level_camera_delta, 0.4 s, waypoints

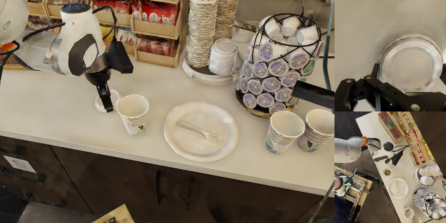R -207 682 606, 4 100 1, 35 0 -94, 88. Camera 691, -1 77 63, 100 1 0

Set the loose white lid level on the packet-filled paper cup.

R500500499509499476499
